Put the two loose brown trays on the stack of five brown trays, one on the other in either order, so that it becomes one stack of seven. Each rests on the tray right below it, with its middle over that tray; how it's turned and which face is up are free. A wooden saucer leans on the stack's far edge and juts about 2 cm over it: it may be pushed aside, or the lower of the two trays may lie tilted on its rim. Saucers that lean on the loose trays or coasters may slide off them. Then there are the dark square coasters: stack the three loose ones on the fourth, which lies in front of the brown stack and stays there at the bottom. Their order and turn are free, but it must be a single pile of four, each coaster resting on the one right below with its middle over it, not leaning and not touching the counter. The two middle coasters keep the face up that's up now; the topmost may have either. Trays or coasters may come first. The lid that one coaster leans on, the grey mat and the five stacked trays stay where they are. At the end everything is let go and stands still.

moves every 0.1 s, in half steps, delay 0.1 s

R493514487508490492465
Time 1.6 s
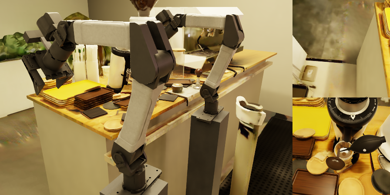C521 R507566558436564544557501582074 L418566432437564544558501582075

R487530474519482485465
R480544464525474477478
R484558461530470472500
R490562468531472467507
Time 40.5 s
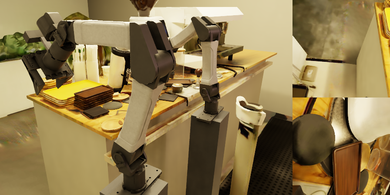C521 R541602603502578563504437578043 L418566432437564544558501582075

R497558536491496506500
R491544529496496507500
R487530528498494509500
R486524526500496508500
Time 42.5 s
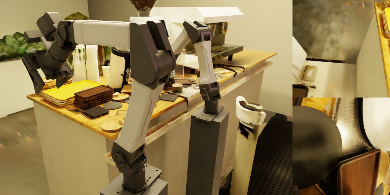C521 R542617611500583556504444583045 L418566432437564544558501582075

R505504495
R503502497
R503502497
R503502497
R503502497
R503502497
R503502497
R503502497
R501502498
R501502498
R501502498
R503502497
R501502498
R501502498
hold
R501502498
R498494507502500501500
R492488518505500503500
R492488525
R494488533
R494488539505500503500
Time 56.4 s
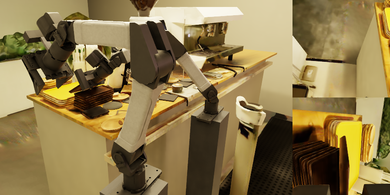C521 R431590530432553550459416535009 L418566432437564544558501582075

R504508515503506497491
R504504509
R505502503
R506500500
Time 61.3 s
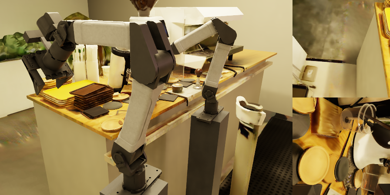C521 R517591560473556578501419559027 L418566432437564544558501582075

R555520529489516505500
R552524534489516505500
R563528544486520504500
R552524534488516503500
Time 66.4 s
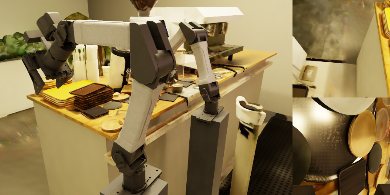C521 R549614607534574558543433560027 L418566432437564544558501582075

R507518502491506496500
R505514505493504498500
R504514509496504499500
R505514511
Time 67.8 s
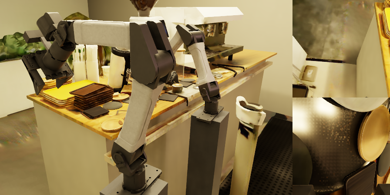C521 R550620608536577553545436562027 L418566432437564544558501582075

R502506501
R502506501
R502506501
R499500511502500501500
R497494519505500503500
R503494526505500503500
R508494531
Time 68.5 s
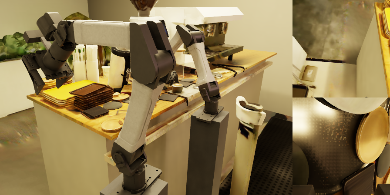C521 R550620609536577553546436562027 L418566432437564544558501582075

R508494523
R509494518
R505494517
R505496517
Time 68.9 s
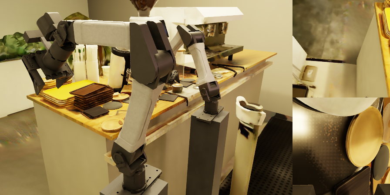C521 R552620613536577553548436560027 L418566432437564544558501582075

R504494515
R506498507499496498500
R506500498497496497500
R507502494495496495500
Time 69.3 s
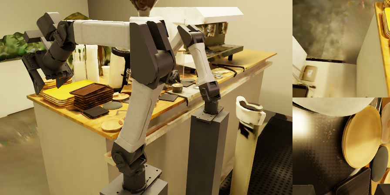C521 R553620614536577553547436561027 L418566432437564544558501582075

R507502494495498495500
R507502494495498497500
R507502494495498497500
R507502494497498497500
R507502494495498497500
R505502495495498497500
R505502495
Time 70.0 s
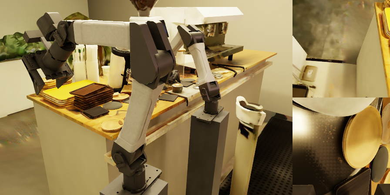C521 R553620614536577553547436561027 L418566432437564544558501582075

R505502495
R505502495497500497473
R505502495497500497473
R503498495499500496486
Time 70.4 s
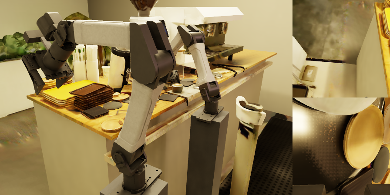C521 R554620614536577552546437562013 L418566432437564544558501582075

R498498494499500498488
R497498497499500498488
R497498497499500498489
R497498497
R496498499
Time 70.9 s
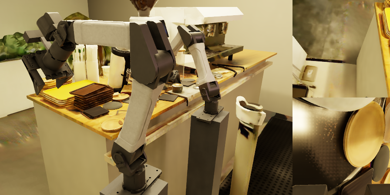C521 R555620614537577552545436562012 L418566432437564544558501582075

R498490501513496493490
R499482502526492487490
R499474504536490480490
R496460507543486481490
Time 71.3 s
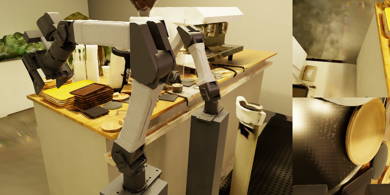C521 R556621613540573555541431560011 L418566432437564544558501582075

R494454510544486480490
R495446512548486477490
R497438513552486476491
R498430515554488476492
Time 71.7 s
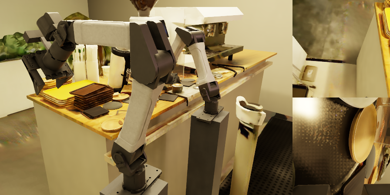C521 R555620613542558570528419551009 L418566432437564544558501582075

R496412509543492483492
R497400503530498488493
R498410501521502494494
R501422502518504497494
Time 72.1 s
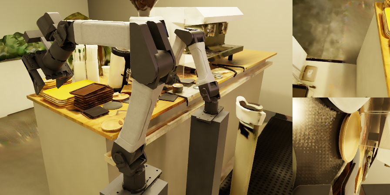C521 R554615614541545580519411540007 L418566432437564544558501582075

R501444502514504498494
R500460500510502497494
R498462501510502497494
R497462503510502499494
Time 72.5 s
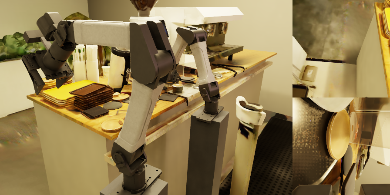C521 R555611614542542580518409538007 L418566432437564544558501582075

R497464503511500501494
R497470503509500502494
R497482503507500502494
R497496503
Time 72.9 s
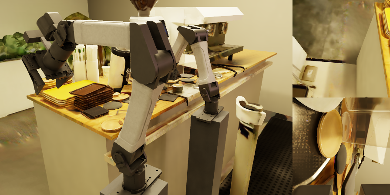C521 R555606614543539581518408535007 L418566432437564544558501582075

R497504503
R499504502
R498506501
R500506500
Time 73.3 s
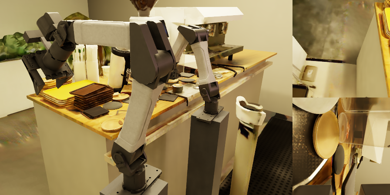C521 R554605614543538582518407533007 L418566432437564544558501582075

R500506500
R500506500
R499508498
R502506499
R502506499
R499506498
R499506498
R500506500
R502506499
R499506498
R501506498
R494498470498490501494
R487492443498480501494
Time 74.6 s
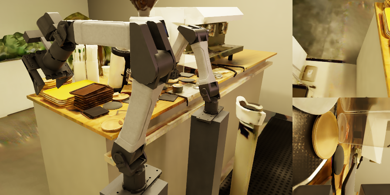C521 R554606614543538582518407533006 L418566432437564544558501582075

R480480424498472501494
R466464426503468505494
R458458434508468508494
R458466432506468509494
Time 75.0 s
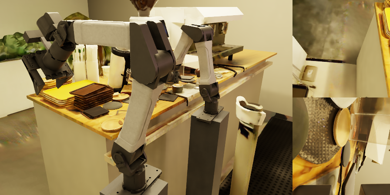C521 R552606601533540586511408539006 L418566432437564544558501582075

R468478448504476507494
R468482446502478506494
R464484441501476504494
R458486426501474504494
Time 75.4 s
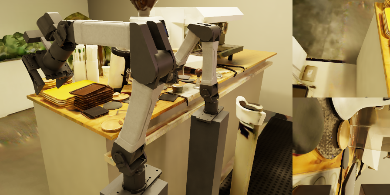C521 R547603591519539590507408538006 L418566432437564544558501582075

R472490439499480502494
R474492441498484501494
R476494438498486501494
R470496425499482498494
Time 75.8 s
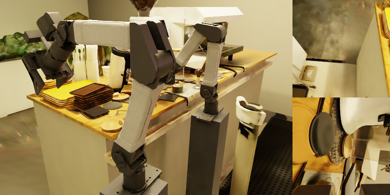C521 R539602581505540592503408540006 L418566432437564544558501582075

R478496440499488498494
R481494441499490498494
R478494440499490498494
R467490430499486498494
